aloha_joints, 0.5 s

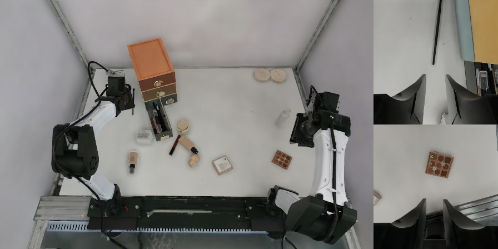R joints -19 63 64 -67 0 0, 202 -374 196, 40 -14 -91, -33 -94 0, 23. L joints -5 95 62 -12 -10 -14, 430 295 115, 71 11 -69, 21 -97 6, 27. Camera -171 12 940, 51 2 -86, 1 -100 -1
[-0.079, 1.657, 1.086, -0.210, -0.174, -0.238, 0.31, -0.330, 1.094, 1.126, -1.165, -0.002, 0.003, 0.27]

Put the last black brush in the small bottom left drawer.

[-0.037, 1.975, 1.214, 0.043, -0.096, -0.078, 0.32, -0.330, 1.094, 1.126, -1.165, -0.002, 0.003, 0.27]
